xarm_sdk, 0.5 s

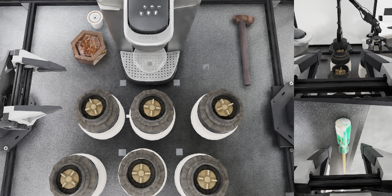R -287 -324 53, -4 37 -93, -100 -10 1, 51. L -8 179 328, -2 -99 12, -100 2 0, 71. Camera -163 -2 805, 27 2 -96, 0 -100 -2
right.set_servo_cartesian([-287.2, -324.4, 53.4, 179.4, 21.8, -84.8])
right.set_gripper_position(608)
left.set_servo_cartesian([-7.8, 178.8, 328.5, 1.1, -82.9, 87.9])
left.set_gripper_position(850)

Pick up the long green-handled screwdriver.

right.set_servo_cartesian([-285.7, -325.9, 54.5, 179.2, 22.0, -85.1])
right.set_gripper_position(598)
left.set_servo_cartesian([-7.8, 178.7, 328.5, 1.0, -82.9, 87.9])
